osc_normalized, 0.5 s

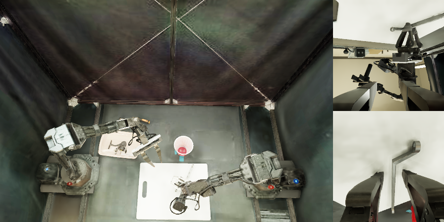R -40 -76 24, 21 4 -98, 40 91 12, 30. L 33 63 169, -72 -49 -50, 52 -85 10, 32. Camera -219 12 1239, 44 1 -90, 2 -100 0

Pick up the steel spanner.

[-0.003, 0.006, 0.015, -0.004, 0.001, 0.006, 1.00, 0.000, 0.000, 0.000, 0.000, 0.000, 0.000, -0.09]
